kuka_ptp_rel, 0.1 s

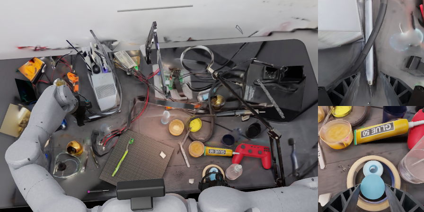R joints -53 -8 -33 -132 74 -32 -58, 164 -280 45, 56 -12 -82, -21 -98 0, 34. L joints 26 -51 0 -49 -18 11 -59, 492 263 32, 4 -26 -96, -99 -17 0, 32. Camera -28 -36 1335, 39 -3 -92, -8 -100 0

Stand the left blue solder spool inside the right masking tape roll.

R: PTP_REL {A1 -0.19, A2 -0.12, A3 -0.14, A4 0.08, A5 -0.18, A6 -0.18, A7 -0.11}
R: GRIP(0.0)
L: PTP_REL {A1 0.13, A2 -0.05, A3 0.01, A4 0.05, A5 0.00, A6 -0.04, A7 0.11}
L: GRIP(30.5)
